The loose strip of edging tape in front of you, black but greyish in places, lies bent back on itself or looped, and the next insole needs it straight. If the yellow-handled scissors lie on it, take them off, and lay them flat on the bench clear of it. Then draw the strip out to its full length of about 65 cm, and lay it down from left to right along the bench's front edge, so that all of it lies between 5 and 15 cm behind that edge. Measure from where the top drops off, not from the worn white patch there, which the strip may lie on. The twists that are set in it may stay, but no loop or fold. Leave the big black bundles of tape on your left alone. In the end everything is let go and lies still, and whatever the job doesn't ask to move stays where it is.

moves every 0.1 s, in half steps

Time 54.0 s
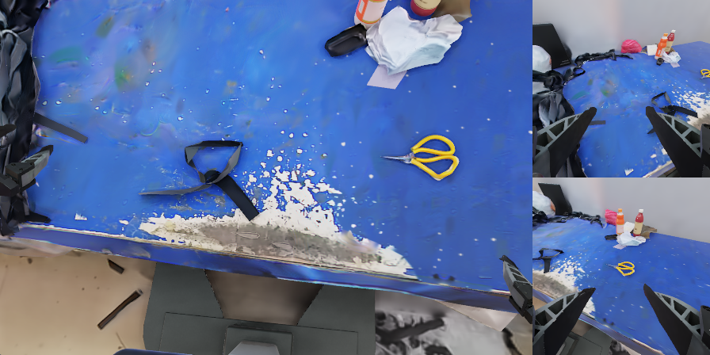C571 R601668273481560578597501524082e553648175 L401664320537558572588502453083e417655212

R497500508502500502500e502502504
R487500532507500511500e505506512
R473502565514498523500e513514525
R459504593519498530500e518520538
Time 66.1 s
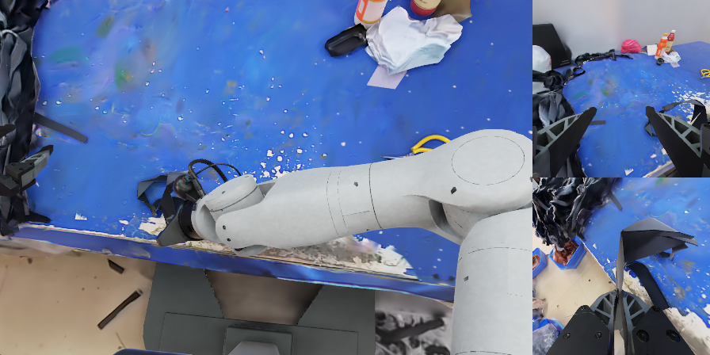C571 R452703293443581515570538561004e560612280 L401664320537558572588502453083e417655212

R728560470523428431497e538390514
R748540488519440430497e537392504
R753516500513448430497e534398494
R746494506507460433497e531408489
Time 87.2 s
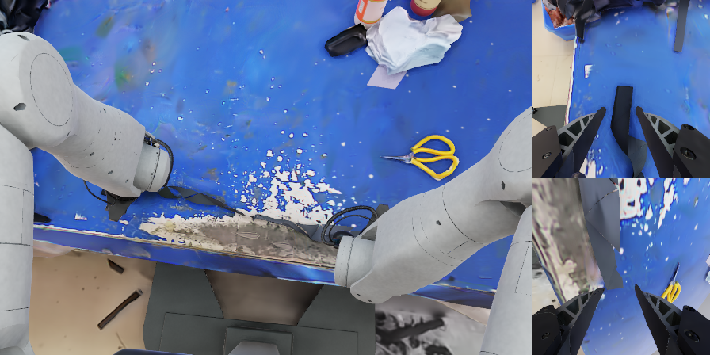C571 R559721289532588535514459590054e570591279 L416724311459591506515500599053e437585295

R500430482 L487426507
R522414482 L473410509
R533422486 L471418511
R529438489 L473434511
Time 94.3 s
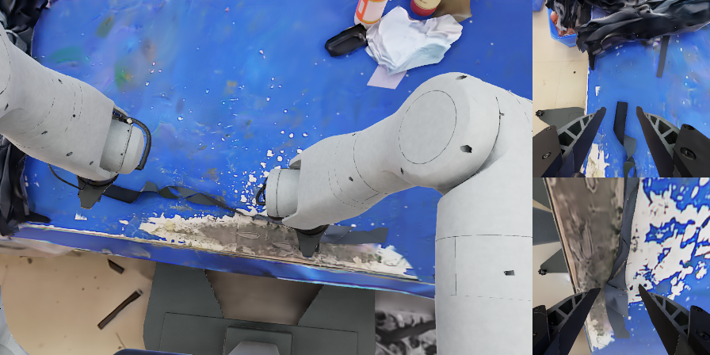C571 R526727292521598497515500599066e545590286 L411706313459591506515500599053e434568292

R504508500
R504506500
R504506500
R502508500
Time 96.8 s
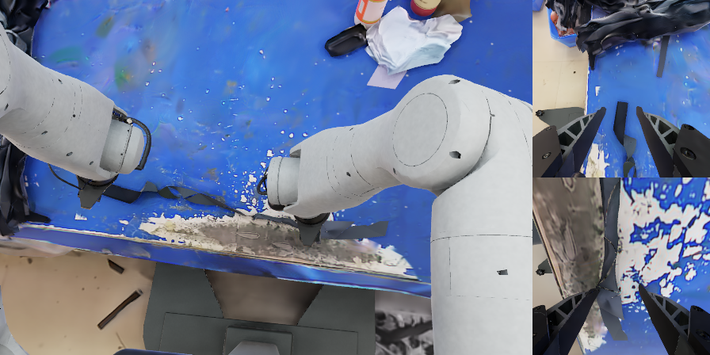C571 R527728297521598497515500599066e544591286 L411706313459591506515500599053e434568292

R505500510
R505500510
R503502506
R502502504
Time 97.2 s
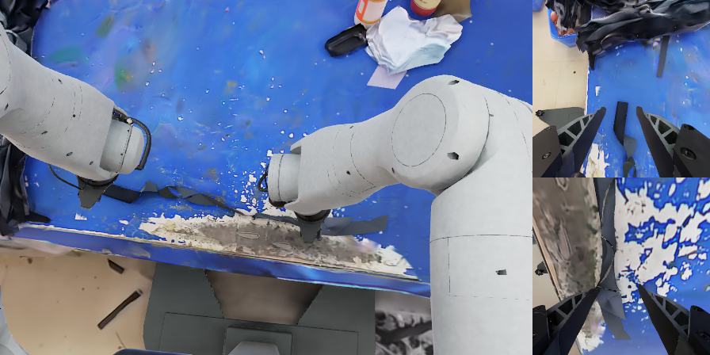C571 R527728299521598497515500599066e544591286 L411706313459591506515500599053e434568292

hold
hold
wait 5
R503474494
R507448487
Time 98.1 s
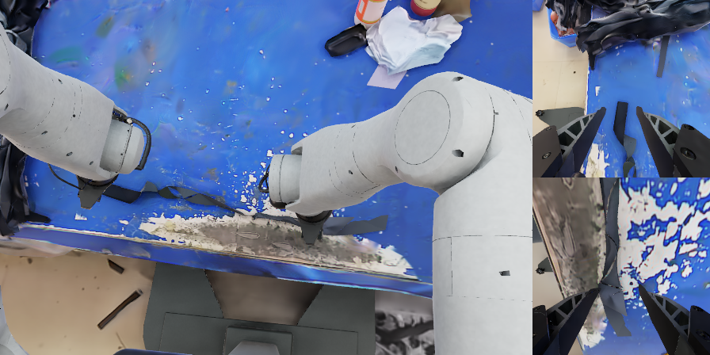C571 R527727298521598497515500599066e544590286 L411706313459591506515500599053e434568292

R515416488
R523398488
R523408494
R517426494
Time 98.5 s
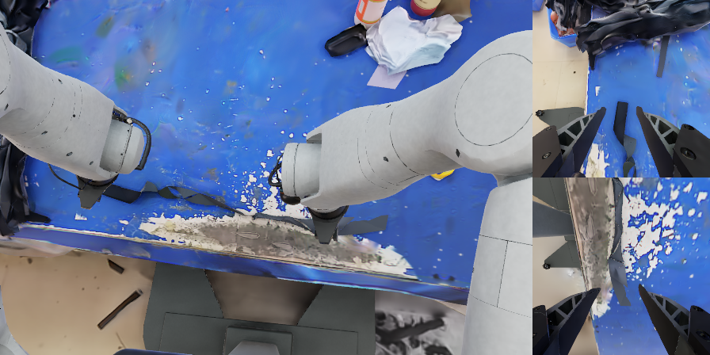C571 R532707295521598497515500599066e551573283 L411706313459591506515500599053e434568292

R508460495
R500486500
hold
hold
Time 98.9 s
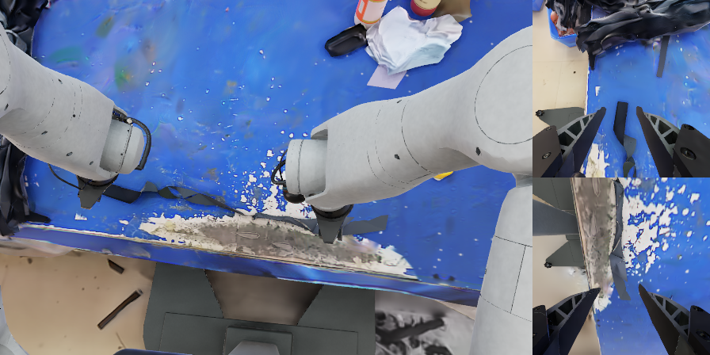C571 R533704295521598497515500599066e552569282 L411706313459591506515500599053e434568292

hold
hold
hold
hold
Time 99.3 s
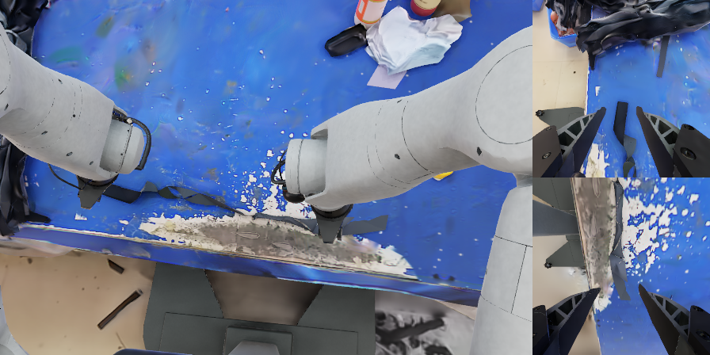C571 R533704295521598497515500599066e552569282 L411706313459591506515500599053e434568292

hold
hold
hold
hold
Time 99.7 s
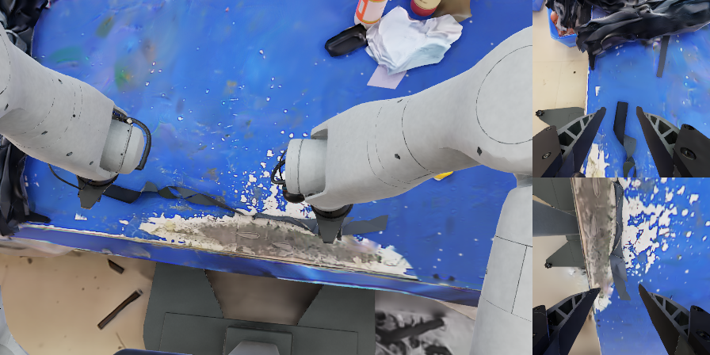C571 R533704295521598497515500599066e552569282 L411706313459591506515500599053e434568292

hold
hold
hold
hold
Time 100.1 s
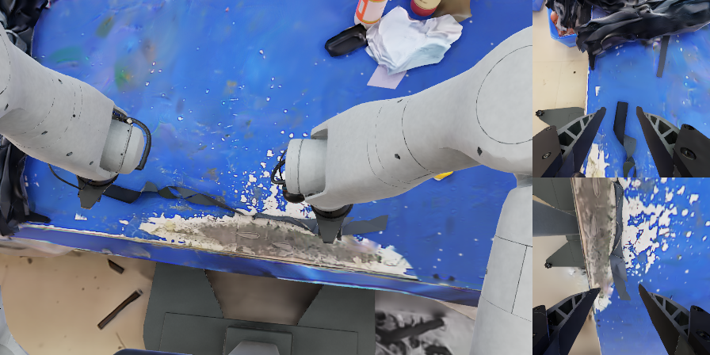C571 R533704295521598497515500599066e552569282 L411706313459591506515500599053e434568292

done
